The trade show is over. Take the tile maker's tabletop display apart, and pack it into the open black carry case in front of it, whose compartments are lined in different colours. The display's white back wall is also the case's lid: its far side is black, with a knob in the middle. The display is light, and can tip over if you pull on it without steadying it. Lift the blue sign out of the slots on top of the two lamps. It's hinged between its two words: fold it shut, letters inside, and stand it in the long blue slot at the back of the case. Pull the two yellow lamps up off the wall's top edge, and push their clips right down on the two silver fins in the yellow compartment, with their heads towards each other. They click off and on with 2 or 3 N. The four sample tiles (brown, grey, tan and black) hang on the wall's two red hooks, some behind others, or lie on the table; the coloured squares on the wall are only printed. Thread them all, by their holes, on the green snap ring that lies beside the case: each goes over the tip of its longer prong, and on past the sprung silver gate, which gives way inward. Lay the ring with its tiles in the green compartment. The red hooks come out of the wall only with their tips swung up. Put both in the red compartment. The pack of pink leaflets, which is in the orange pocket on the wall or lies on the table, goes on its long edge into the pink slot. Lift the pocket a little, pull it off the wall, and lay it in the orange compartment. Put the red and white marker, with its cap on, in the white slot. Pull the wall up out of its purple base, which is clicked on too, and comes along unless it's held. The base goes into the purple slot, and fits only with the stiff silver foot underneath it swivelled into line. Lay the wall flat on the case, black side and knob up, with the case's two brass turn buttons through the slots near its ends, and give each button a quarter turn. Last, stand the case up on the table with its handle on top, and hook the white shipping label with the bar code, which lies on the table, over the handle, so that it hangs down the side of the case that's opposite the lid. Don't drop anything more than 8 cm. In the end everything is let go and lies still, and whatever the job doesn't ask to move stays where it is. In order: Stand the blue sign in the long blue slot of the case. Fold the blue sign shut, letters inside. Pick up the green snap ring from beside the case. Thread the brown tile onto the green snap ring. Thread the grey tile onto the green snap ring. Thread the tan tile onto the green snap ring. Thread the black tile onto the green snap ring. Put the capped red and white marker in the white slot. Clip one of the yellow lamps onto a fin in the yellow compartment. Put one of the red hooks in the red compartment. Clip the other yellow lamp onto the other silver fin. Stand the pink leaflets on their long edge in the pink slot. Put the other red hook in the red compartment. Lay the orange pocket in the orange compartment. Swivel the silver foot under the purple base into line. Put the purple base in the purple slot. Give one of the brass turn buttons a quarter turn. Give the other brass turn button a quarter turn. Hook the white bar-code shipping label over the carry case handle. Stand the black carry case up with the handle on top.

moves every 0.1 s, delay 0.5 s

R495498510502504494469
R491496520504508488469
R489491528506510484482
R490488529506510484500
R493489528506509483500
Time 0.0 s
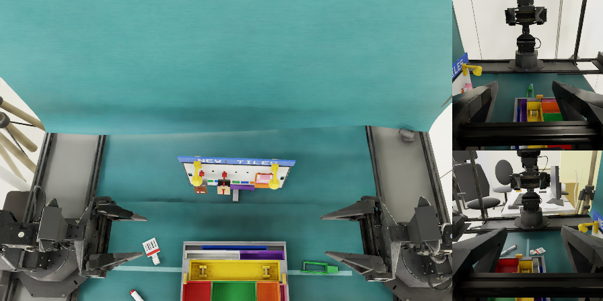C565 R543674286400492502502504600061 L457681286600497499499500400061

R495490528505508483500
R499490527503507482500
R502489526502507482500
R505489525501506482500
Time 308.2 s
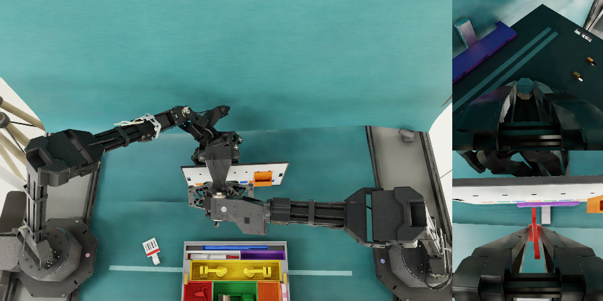C565 R493726328501587550600497502011 L503733341564562454570429500017

L498504500
L497504501
R500500485500497499490 L497504501
R500502470500495497490 L498504500
R500501466500494497490 L497504501
R500502466500489493490 L498504500
R500503472500485491490 L498504500
R499505474500481489490 L497504501
R497507473499480488490 L498503500
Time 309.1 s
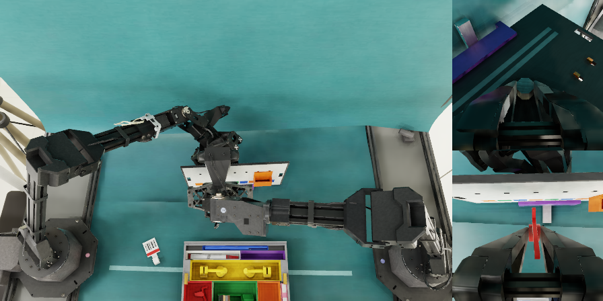C565 R492726324500587550600498504011 L503733341564562454570429500017

R496506473499480488490 L498504500
R494505472499481489490 L498504500
R494504473500481489490 L497503501
R494505473500480489490 L497503501
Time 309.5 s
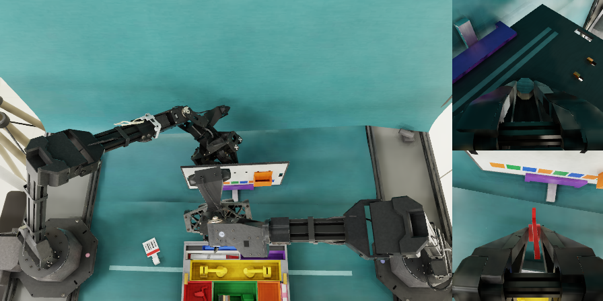C565 R491727313499587549597489521011 L503733341564562454570429500017

R495504473499480489490 L497504501
R495504473499481489490 L498504500
R494504473499481489490 L498504500
R494504473499480489490 L498504500
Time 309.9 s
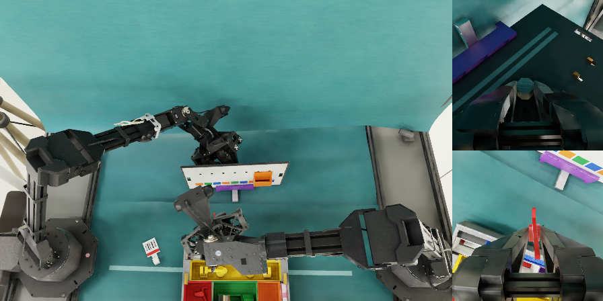C565 R489729304499588548587476544011 L503733341564562454570429500017

R494503472499480490490 L498503500
R495503473500481490490 L498504500
R494503472500481490490 L497504501
R494503472499481489490 L498504500
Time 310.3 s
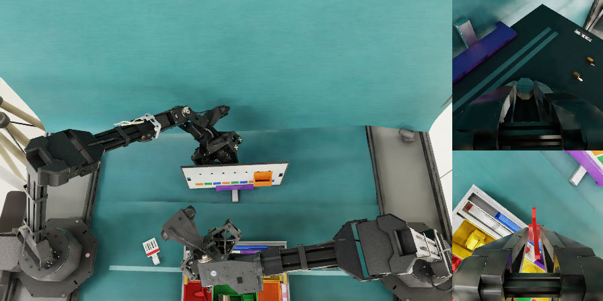C565 R487731294500588547569466564011 L503733341564562454570429500017

R494502472499480489490 L498504500
R494502472499480490490 L497504501
R495503474499482490490 L498504500
R495502476499484491490 L498503500
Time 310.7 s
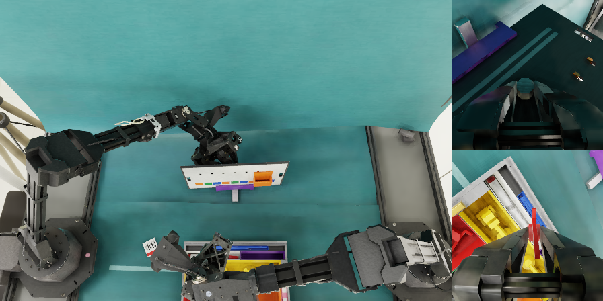C565 R484733284500589546546459579011 L503733341564562454570429500017

R497500482499487493490 L498504500
R498503488499492496490 L498503500
R498506492499495498490 L498504500
R499507495500496498490 L498504500
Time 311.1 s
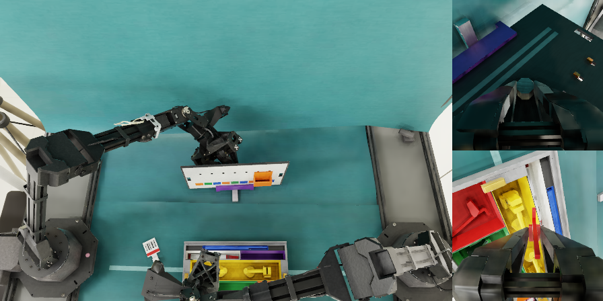C565 R482735275500589545519456588011 L503733341564562454570429500017

R499506495500497499490 L497504501
R499506495500497499490 L498504500
R499505496499497499490 L497504501
R499505495499496499490 L498504500
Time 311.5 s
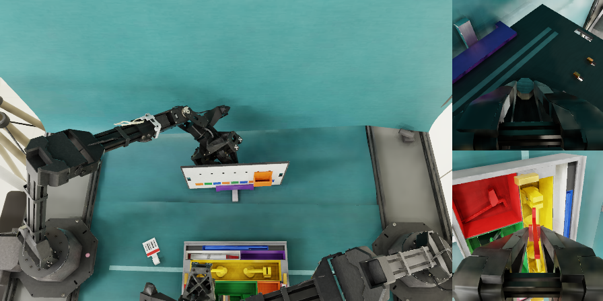C565 R481737270501590544506456589011 L503733341564562454570429500017

R499503496 L498504500
R500501498 L498504500
R501499498 L498504500
L497504500
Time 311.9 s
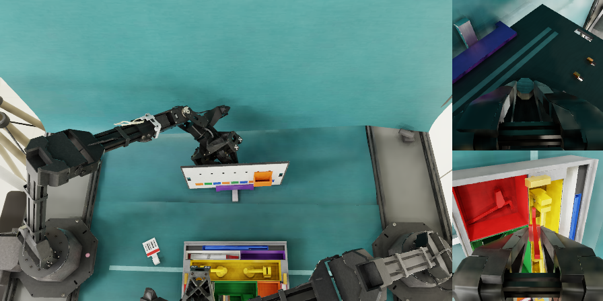C565 R481739269502590545502455589011 L503733341564562454570429500017

L497504501
L498504500
L498504500
L498504500
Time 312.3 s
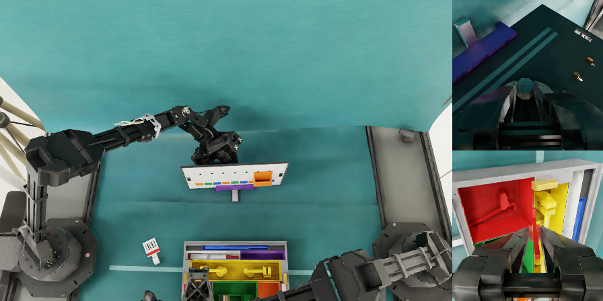C565 R481740268501590544501456590011 L503733341564562454570429500017

L498504500
L498503500
L498504500
R499497500 L498504500
R499497500 L498504500
R500498500 L497503501
R499498500 L498503500
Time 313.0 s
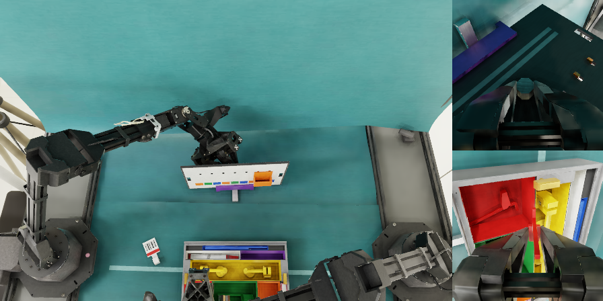C565 R481741268501590544500456590011 L503733341564562454570429500017

R499498500 L498503500
L498504500
L498504500
R499498500 L498504500
R499498500 L498503500
L497504501
L498504500
L498503500
L497504501
R499498500 L497503501
L498504500
R499509501 L498504500
R500517501 L498504500
R501521501 L497503501
R502523502 L498504500
R503523501 L498504500
R504523502501502498490 L498503500
R505525503501502497490 L497504501
R505526503501501496490 L497504501
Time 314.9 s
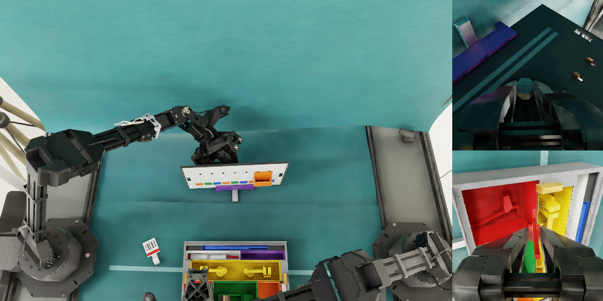C565 R480743268499590543500457590011 L503733341564562454570429500017

R505525503501501496490 L498503500
R505523503501501496490 L498504500
R505522503501501497490 L498504500
R505523503501501497490 L498503500
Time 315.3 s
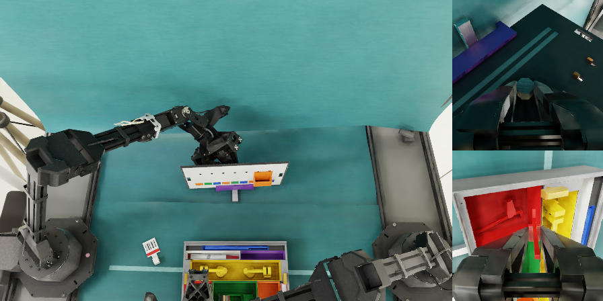C565 R480745267498590543501457590011 L503733341564562454570429500017

R505520503501501497490 L498504500
R506519503501501496490 L498503500
R506518504501501496490 L498503500
R506517504501501496490 L498503500
